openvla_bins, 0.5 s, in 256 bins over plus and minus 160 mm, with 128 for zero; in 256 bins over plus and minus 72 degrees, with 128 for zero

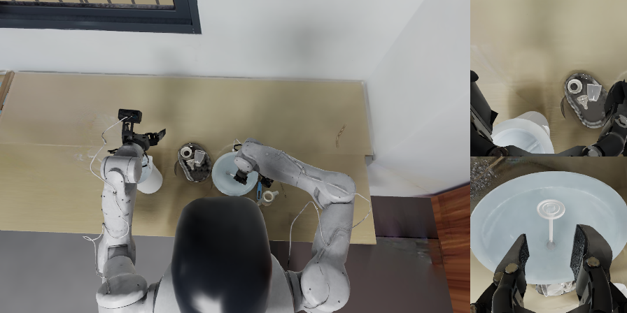R 36 85 1239, -4 38 92, -50 79 -35, 47. L -322 -99 1050, 5 -56 83, 100 6 -1, 120. Camera 1273, 0 -34 -94

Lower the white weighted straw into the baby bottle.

128 139 156 129 123 131 7 128 128 128 128 128 128 255
